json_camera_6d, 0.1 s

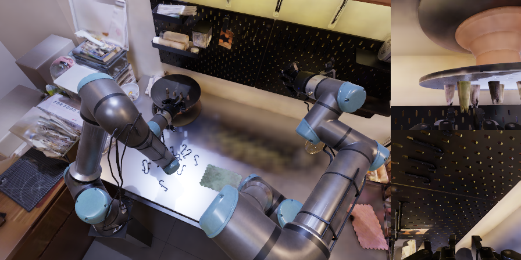R 341 -215 849, -27 -42 87, 32 81 49, 23. L -82 -163 1149, 37 -57 74, -92 -32 21, 27. Camera 1038, 0 -56 -83
{"right": {"position": [0.341, -0.215, 0.849], "rotation": [0.909, -0.408, 0.087, 0.318, 0.813, 0.488], "gripper": 0.023}, "left": {"position": [-0.082, -0.163, 1.149], "rotation": [-0.113, 0.757, 0.644, -0.924, -0.318, 0.212], "gripper": 0.027}}

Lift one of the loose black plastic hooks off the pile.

{"right": {"position": [0.341, -0.214, 0.849], "rotation": [0.842, -0.540, 0.001, 0.468, 0.730, 0.498], "gripper": 0.023}, "left": {"position": [-0.083, -0.164, 1.141], "rotation": [-0.112, 0.758, 0.643, -0.924, -0.317, 0.213], "gripper": 0.026}}
